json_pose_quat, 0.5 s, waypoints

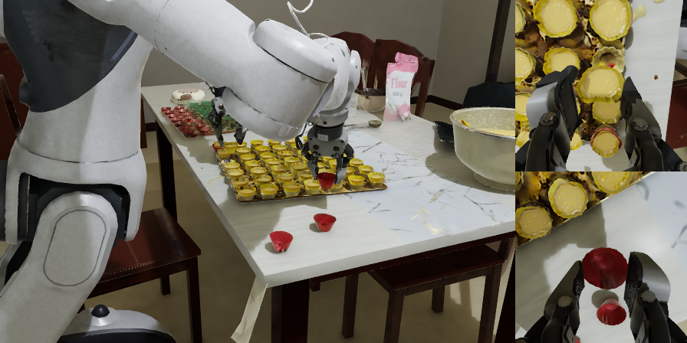R 411 -126 74, 19 28 -94, 83 -56 0, 39. L 294 175 68, -3 -34 -94, -100 7 0, 36. Camera -46 -941 450, 32 87 -37, 94 -35 0
{"right": {"position": [0.411, -0.126, 0.074], "rotation": [0.082, -0.870, -0.461, -0.153], "gripper": 0.039}, "left": {"position": [0.294, 0.175, 0.068], "rotation": [0.127, 0.672, -0.720, 0.117], "gripper": 0.036}}

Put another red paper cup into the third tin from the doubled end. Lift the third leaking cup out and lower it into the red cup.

{"right": {"position": [0.336, 0.046, 0.076], "rotation": [0.103, -0.789, -0.590, -0.139], "gripper": 0.035}, "left": {"position": [0.367, 0.269, 0.078], "rotation": [0.127, 0.671, -0.721, 0.118], "gripper": 0.033}}
